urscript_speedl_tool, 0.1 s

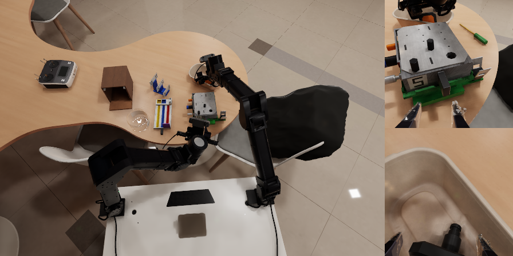R 70 870 776, -24 71 66, 94 0 34, 66. L 31 806 432, 27 35 90, 96 1 -29, 28. Camera 927, -1 88 47, 100 1 0

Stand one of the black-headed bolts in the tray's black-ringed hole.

speedl(in_tool([0.025, 0.010, -0.128, 0.08, -0.01, -0.11]), a=5) # right
rq_move(78) # right
speedl(in_tool([0.062, 0.000, 0.011, -0.31, -0.42, 0.25]), a=5) # left
rq_move(173) # left
